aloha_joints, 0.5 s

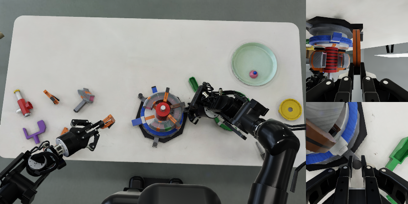R joints 83 -14 -40 62 -86 8 20, 410 -102 45, 18 41 -89, 91 -41 -1, 19. L joints 7 60 -52 -104 -55 -8 20, 306 230 148, 58 -65 -49, 74 68 -3, 13. Camera 140 29 1358, 21 1 -98, 5 -100 0
[0.128, 1.046, -0.912, -1.814, -0.956, -0.140, 0.344, 0.14, 1.442, -0.244, -0.699, 1.085, -1.508, 0.140, 0.345, 0.21]

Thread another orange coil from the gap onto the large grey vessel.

[-0.043, 0.971, -0.882, -1.969, -0.920, 0.095, 0.301, 0.00, 1.442, -0.244, -0.699, 1.085, -1.508, 0.140, 0.345, 0.20]
